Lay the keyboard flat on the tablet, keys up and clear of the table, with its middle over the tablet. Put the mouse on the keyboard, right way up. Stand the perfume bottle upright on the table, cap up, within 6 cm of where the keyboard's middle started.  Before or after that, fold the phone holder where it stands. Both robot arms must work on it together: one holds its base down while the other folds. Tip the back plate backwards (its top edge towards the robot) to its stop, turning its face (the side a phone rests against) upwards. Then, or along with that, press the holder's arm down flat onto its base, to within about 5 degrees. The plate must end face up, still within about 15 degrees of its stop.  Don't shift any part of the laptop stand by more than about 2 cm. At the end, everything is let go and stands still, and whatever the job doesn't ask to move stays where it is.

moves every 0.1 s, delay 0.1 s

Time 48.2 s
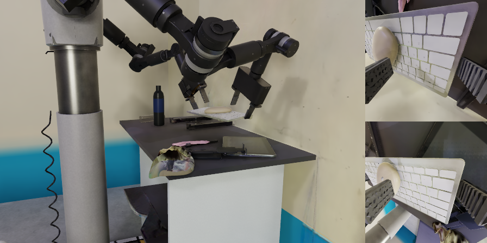C511 R554543533476589540545546423084e510498447 L521545576538585464457551575084e439496668

R508505493 L512503491498502500500
R506503495 L509501493
R506503495500501500500 L509500493
R508504494 L511501491499501499500
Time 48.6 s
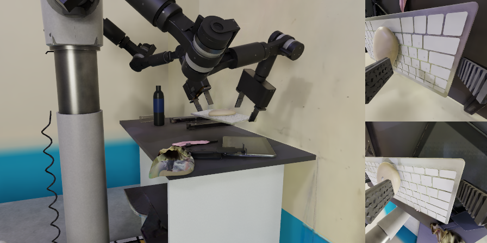C511 R558545530477588540543547423084e510498446 L526547574537585462459552575084e441495664

R508505492500502500500 L513501490
R508504492 L513502490499502499500
R509504492500502500500 L513501490
R509504493 L513501491498501500500
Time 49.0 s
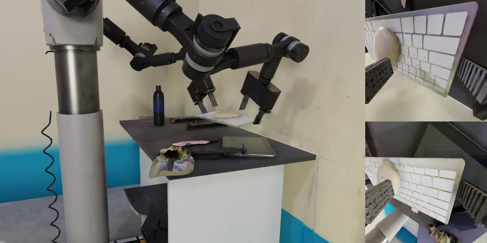C511 R562547527478589541541546422084e511497445 L530549571537584461461552576084e442494660

R505502496 L508499492
R505499496500501500500 L508497493499501500500
R508497494500502500500 L511495491
R509497493 L514493490499501499500
